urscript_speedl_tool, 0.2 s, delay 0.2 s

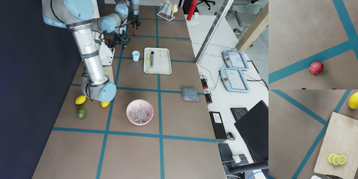R -120 700 850, -17 98 2, -88 -15 -44, 87. L 20 933 1546, 0 100 0, -87 0 49, 47. Camera 1013, 1 82 57, 100 -1 0

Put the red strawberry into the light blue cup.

speedl(in_tool([0.000, 0.000, 0.000, 0.00, 0.00, 0.00]), a=5) # right
rq_move(0) # right
speedl(in_tool([0.019, -0.006, 0.003, -0.02, 0.03, 0.72]), a=5) # left
rq_move(115) # left
